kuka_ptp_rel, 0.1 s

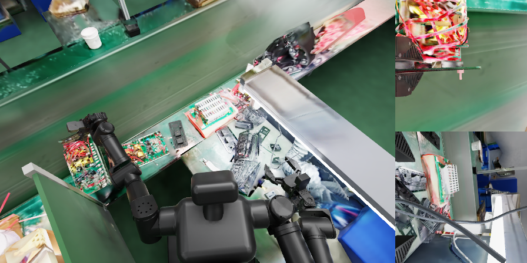R joints 88 -7 -53 -159 -52 -2 26, 265 -334 235, 93 27 -26, 27 -96 -4, 108. L joints -60 24 20 -45 49 7 81, 552 694 129, 0 62 -78, 91 33 26, 16. Camera -132 48 1278, 49 -2 -87, -9 -100 -2

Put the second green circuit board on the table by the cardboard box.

L: PTP_REL {A1 -0.20, A2 -0.92, A3 2.49, A4 1.32, A5 -3.34, A6 1.01, A7 -0.24}
L: GRIP(0.0)
